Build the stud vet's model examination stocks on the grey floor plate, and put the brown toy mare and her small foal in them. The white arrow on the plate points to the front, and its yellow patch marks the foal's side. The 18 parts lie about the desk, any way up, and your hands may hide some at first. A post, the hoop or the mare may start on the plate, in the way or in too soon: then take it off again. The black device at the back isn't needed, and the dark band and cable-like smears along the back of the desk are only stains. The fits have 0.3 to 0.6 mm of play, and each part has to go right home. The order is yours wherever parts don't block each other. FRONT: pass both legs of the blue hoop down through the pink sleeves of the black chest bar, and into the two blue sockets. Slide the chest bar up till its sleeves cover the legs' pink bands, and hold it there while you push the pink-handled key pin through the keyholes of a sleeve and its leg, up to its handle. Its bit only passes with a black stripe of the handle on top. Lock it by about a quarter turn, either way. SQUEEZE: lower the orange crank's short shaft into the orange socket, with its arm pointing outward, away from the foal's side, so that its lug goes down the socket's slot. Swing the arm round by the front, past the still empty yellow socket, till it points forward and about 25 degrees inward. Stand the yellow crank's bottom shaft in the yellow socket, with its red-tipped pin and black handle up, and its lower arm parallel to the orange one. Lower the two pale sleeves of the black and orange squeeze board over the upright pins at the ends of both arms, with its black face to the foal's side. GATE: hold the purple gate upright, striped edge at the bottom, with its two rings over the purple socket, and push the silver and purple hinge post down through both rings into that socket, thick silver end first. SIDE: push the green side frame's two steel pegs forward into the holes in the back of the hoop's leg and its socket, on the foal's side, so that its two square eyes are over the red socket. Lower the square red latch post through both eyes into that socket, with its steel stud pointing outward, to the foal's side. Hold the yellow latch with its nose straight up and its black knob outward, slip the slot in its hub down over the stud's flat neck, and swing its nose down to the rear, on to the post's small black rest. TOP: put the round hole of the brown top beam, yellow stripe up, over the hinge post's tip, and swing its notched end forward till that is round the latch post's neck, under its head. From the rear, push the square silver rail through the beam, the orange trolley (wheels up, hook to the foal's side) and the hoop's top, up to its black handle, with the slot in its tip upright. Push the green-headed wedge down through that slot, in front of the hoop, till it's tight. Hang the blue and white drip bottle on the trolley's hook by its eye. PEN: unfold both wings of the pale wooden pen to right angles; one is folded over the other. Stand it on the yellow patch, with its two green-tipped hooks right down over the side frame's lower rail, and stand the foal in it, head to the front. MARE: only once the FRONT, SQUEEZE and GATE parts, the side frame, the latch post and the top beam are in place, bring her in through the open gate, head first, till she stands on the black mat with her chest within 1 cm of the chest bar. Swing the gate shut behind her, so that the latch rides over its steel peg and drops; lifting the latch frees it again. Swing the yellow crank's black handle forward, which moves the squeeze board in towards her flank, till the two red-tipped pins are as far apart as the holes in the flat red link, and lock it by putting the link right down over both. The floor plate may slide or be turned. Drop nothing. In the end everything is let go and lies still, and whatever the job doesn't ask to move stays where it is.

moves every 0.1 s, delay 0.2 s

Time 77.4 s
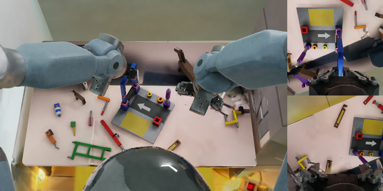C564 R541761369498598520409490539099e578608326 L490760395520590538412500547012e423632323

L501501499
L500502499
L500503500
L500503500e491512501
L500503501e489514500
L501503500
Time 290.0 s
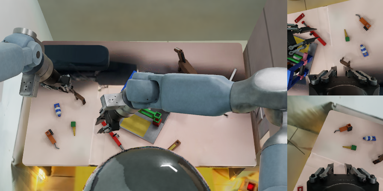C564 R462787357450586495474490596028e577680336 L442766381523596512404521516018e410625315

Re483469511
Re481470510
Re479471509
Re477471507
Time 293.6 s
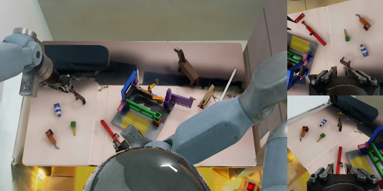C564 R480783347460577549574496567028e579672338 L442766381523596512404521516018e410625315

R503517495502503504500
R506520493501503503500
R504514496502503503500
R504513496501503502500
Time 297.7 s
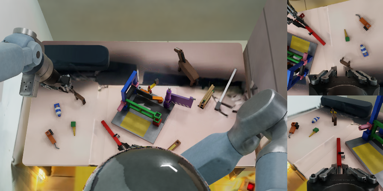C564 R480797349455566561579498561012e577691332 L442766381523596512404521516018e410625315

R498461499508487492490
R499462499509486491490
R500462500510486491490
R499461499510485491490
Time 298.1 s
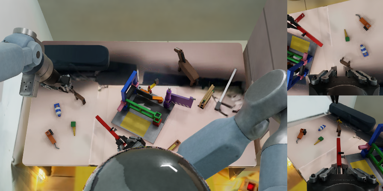C564 R479784350453565560568484571012e578679336 L442766381523596512404521516018e410625315

R500462499510485491490
R500461500510486491490
R501462499509486491490
R499461499510485491490
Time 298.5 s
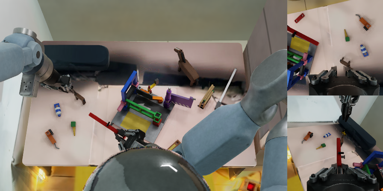C564 R479769350448562559548464580012e578664339 L442766381523596512404521516018e410625315

R500465499510485491490
R500468499509486491490
R500477499510486491490
R498483499510485491490
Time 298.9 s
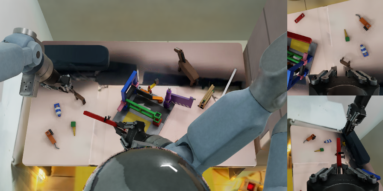C564 R479754350443560557523446581012e577646339 L442766381523596512404521516018e410625315

R501494498509485490490
R500496500510486491490
R502500500510486490490
R501500501510486490490e493486498
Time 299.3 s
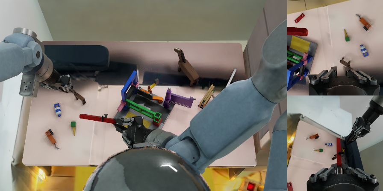C564 R478751349439559553498433574012e574635339 L442766381523596512404521516018e410625315

R501499502510486490490e495487498
R502500501510486491490
R502500502510486491490
R502501502510486490490
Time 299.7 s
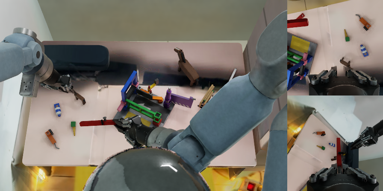C564 R478750349436559549477425562012e570630338 L442766381523596512404521516018e410625315

R502499503510486490490e496488497
R504500503510486490490e501490496
R508499507510488491490
R510499507510487490490
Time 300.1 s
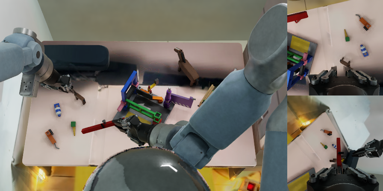C564 R479751349434561544456421543012e565624337 L442766381523596512404521516018e410625315

R513500508510486490490e498485494
R515500509511486490490e504488494
R518500512511488491490
R516499510510487491490
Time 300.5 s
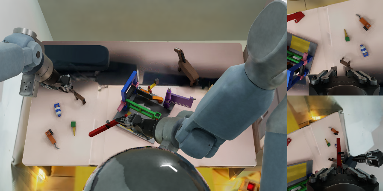C564 R483751351433563539439423520012e563618335 L442766381523596512404521516018e410625315

R516500510510486490490e500487493
R516499511510486490490e506489494
R517499513510488491490
R516499511511487491490
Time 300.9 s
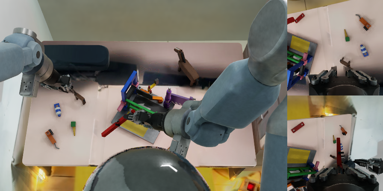C564 R489751354434566535428431494012e561613332 L442766381523596512404521516018e410625315

R515500510511486490490e501491495
R515499510510486490490e508493495
R515498513510488491490
R515500511510487491490
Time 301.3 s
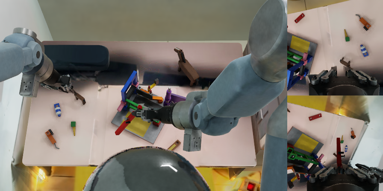C564 R495751358436570531424445466012e560609330 L442766381523596512404521516018e410625315

R516502510511486491490e500496497
R516502511511487491490e507497498
R516502512510488491490
R514501510510487491490
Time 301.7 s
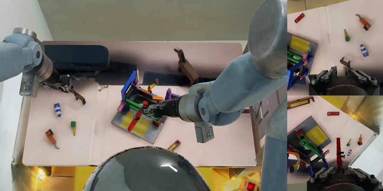C564 R500752361438573529426459446012e558607329 L442766381523596512404521516018e410625315

R515502511511486490490e500496498
R516502511511486490490e507498498
R508499509506494496490
R507499507505494496490
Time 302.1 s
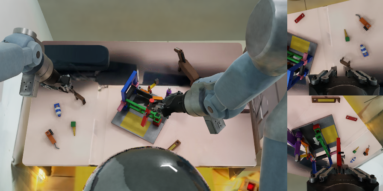C564 R506754364442577527436479426012e557606328 L442766381523596512404521516018e410625315

R509501506507492494490e507499498
R510501508507492494490e514500498
R504498506503496498490
R502498505503497498490
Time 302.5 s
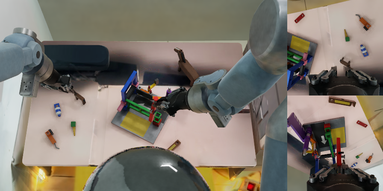C564 R509755366445579528444489418012e560606328 L442766381523596512404521516018e410625315

R504499505504496497490e516501498
R506500504504495496490e522502498
R504498506504495498490
R503499505505495497490
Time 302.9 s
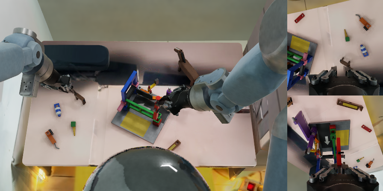C564 R511755367447580528448495414012e564606328 L442766381523596512404521516018e410625315

R504499505504497498490e517503498
R501499502e520503498
R498498502
R497499501
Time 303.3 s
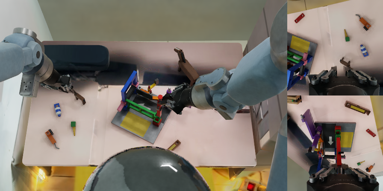C564 R512755368447580528453500412012e568607328 L442766381523596512404521516018e410625315

hold
hold
R498501502
R497503502499501500490
R498503502e513506501
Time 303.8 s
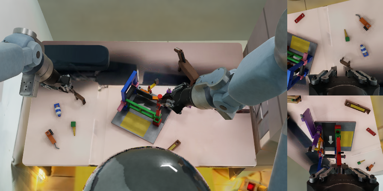C564 R512755368447580529453500412012e570608328 L442766381523596512404521516018e410625315

R498501501e513505499
hold
hold
hold
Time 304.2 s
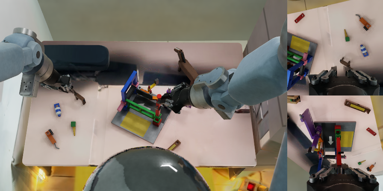C564 R511756368447580528452499412012e572609328 L442766381523596512404521516018e410625315

R500501500
R500502500
R500503500
R500502501e508505500
R500502500e509505500
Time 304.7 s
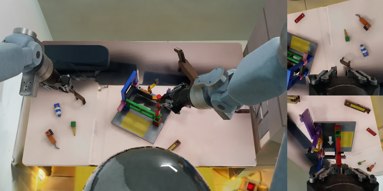C564 R512757368447580528452499412012e573610328 L442766381523596512404521516018e410625315

R499502500
R499504500
R500506500
R500506500
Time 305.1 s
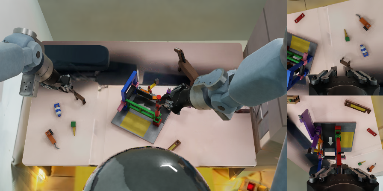C564 R511758368447580528452499412012e575611329 L442766381523596512404521516018e410625315

R499506500
R499506500e505507503
R499505500e505507502
R500505500
